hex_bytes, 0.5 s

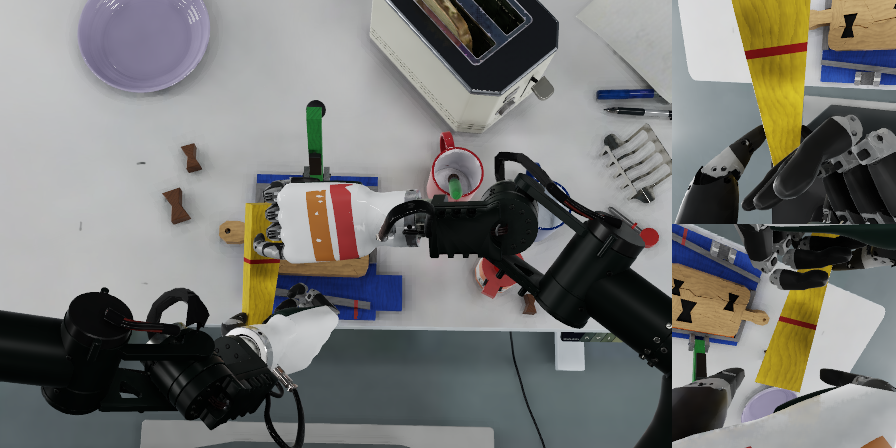R -54 952 209, -43 90 4, -85 -39 -36, 55, tips -52 96 198, -57 168 213, -54 106 159, -75 108 152, -95 111 146. L -90 1025 122, -46 87 19, 88 47 -1, 27, tips 34 111 188, 39 172 196, 42 129 142, 58 138 132, 77 145 123. Camera 1260, 0 97 22, 100 0 0

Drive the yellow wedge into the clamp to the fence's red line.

8017FF7FD8097FD7FE6098008008008008008008008008008008008008008008007C78217AB7FF82C890FFF800800800800800800800800800800800800800800800
